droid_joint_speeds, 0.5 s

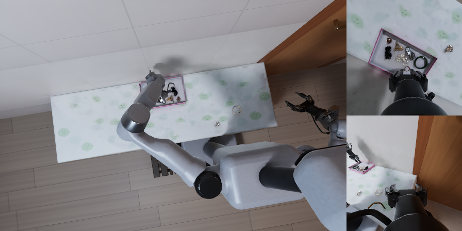R joints -120 58 82 114 31 -20 -51, 288 -438 231, 71 33 -62, 40 -92 -3, 88. L joints 143 47 -65 -81 14 -18 33, 501 362 70, 11 6 -99, -47 88 0, 27. Camera 212 297 1284, 8 -2 -100, -17 -99 0

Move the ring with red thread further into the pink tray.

[0.00, 0.00, 0.00, 0.00, 0.00, 0.00, 0.00, 0.00, 0.08, 0.03, 0.00, 0.11, 0.01, -0.01, -0.06, 0.74]
